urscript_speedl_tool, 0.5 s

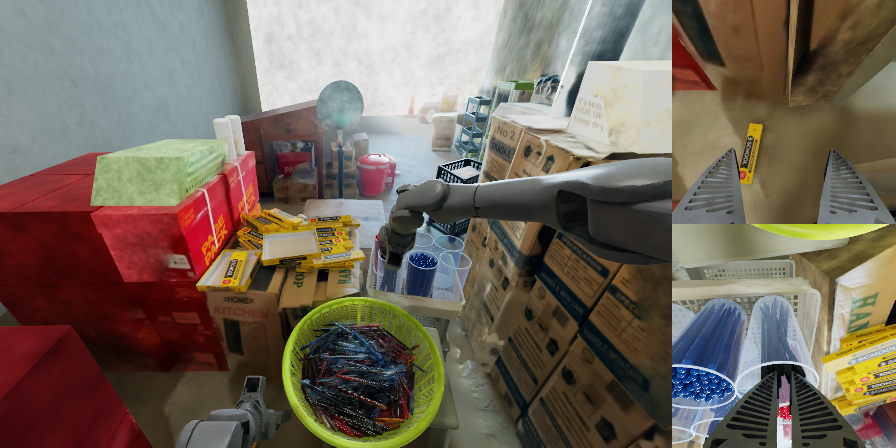R 172 543 721, 5 81 58, -97 -11 23, 15. L -204 853 390, 0 86 50, 100 0 0, 119. Base. Camera 670, -1 51 86, 100 1 0

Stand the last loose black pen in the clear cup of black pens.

speedl(in_tool([0.010, -0.009, -0.053, 0.02, 0.00, -0.02]), a=5) # right
rq_move(210) # right
speedl(in_tool([0.000, 0.000, 0.000, 0.00, 0.00, 0.00]), a=5) # left
rq_move(3) # left
set_base([0.000, 0.000, 0.000])
